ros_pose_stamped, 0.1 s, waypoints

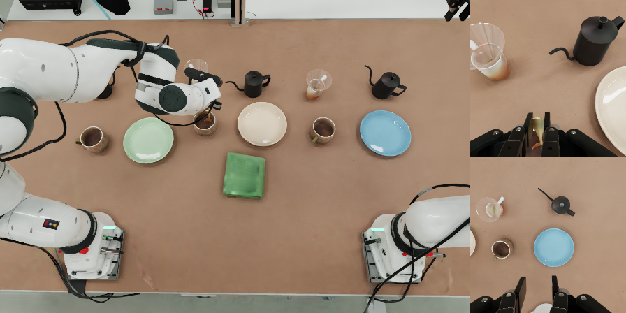R 492 -536 498, -7 1 -100, 1 -100 -1, 34. L 464 122 130, 50 -17 -85, -34 -94 -1, 17. Camera -92 12 1041, 35 1 -94, 1 -100 -1
right_pose: {position: {x: 0.4920, y: -0.5364, z: 0.4981}, orientation: {x: -0.999, y: -0.003, z: 0.036, w: 0.004}}
right_gripper: {position: 0.0343}
left_pose: {position: {x: 0.4636, y: 0.1218, z: 0.1300}, orientation: {x: 0.947, y: -0.167, z: 0.272, w: 0.044}}
left_gripper: {position: 0.0174}

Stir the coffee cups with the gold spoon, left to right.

right_pose: {position: {x: 0.4920, y: -0.5364, z: 0.4982}, orientation: {x: -0.999, y: -0.003, z: 0.036, w: 0.004}}
right_gripper: {position: 0.0344}
left_pose: {position: {x: 0.4776, y: 0.1342, z: 0.1277}, orientation: {x: 0.947, y: -0.177, z: 0.263, w: 0.050}}
left_gripper: {position: 0.0004}
